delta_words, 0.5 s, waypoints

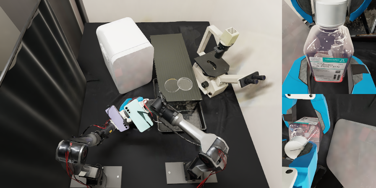R -13 862 431, -30 83 46, -49 -55 68, 40. L -51 936 465, 61 29 74, 53 54 -65, 79. Camera 1052, -1 86 51, 100 1 0

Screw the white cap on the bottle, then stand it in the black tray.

R left 3 down 9 away 1 tipnear 1 cw 1 tipleft 1 close 6 L down 3 near 1 tipleft 1 close 40
